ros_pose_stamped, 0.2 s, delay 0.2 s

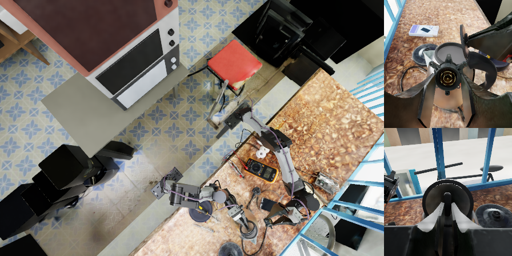R 425 -134 226, 95 -16 26, -15 -99 -5, 10. L 491 -25 244, -9 -100 0, -100 9 1, 36. Camera 22 -125 1271, -13 13 -98, 68 73 0
right_pose: {position: {x: 0.4254, y: -0.1342, z: 0.2259}, orientation: {x: 0.604, y: -0.068, z: 0.793, w: 0.044}}
right_gripper: {position: 0.0099}
left_pose: {position: {x: 0.4913, y: -0.0254, z: 0.2444}, orientation: {x: 0.481, y: -0.520, z: 0.472, w: 0.525}}
left_gripper: {position: 0.0360}

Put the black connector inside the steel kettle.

right_pose: {position: {x: 0.4252, y: -0.1348, z: 0.2258}, orientation: {x: 0.606, y: -0.069, z: 0.791, w: 0.046}}
right_gripper: {position: 0.0000}
left_pose: {position: {x: 0.4911, y: -0.0249, z: 0.2457}, orientation: {x: 0.479, y: -0.520, z: 0.472, w: 0.526}}
left_gripper: {position: 0.0000}
